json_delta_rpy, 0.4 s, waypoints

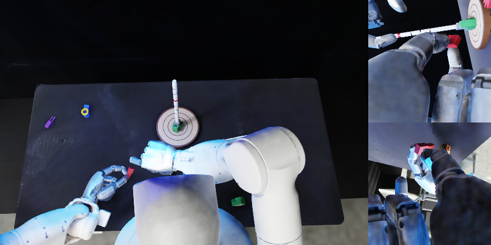R 329 129 201, 21 43 -88, -44 -76 -48, 35, tips -49 -72 202, -46 -116 202, -26 -75 100, -5 -78 94, 13 -85 83. L 309 193 129, 35 -92 -18, 71 39 -58, 7, tips -38 88 191, -39 101 191, -25 76 99, -4 79 94, 15 84 84. Camera 67 -8 1231, 36 0 -93, -1 -100 -1

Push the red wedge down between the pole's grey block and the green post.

{"right": {"position": {"x": -7.2, "y": -2.2, "z": -6.1}, "rotation": {"roll": -2.9, "pitch": -7.1, "yaw": 7.7}, "grip": 0.38, "thumb": {"thumb_x": 0.0, "thumb_y": -0.2, "thumb_z": 0.0}, "index": {"index_x": 0.2, "index_y": 0.6, "index_z": -0.2}, "little": {"little_x": 0.0, "little_y": -0.1, "little_z": 0.0}}, "left": {"position": {"x": 2.6, "y": -15.5, "z": 2.8}, "rotation": {"roll": -2.3, "pitch": -0.8, "yaw": -0.9}, "grip": 0.00}}
